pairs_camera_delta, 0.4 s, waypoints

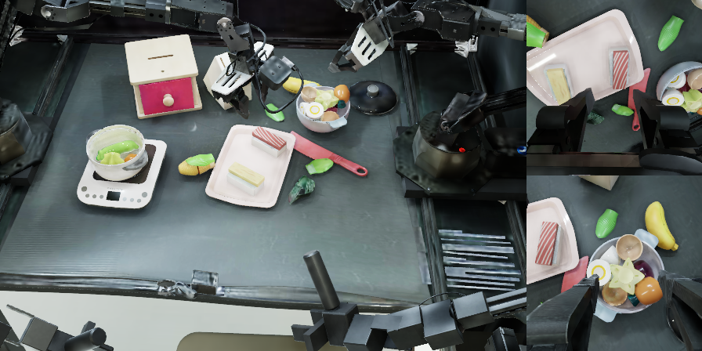R 155 -236 1274, -59 22 77, 51 -64 57, 47. L -19 -142 1278, 24 66 72, 60 -68 42, 45. Camera 980, -1 -67 -74

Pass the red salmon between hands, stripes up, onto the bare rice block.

done
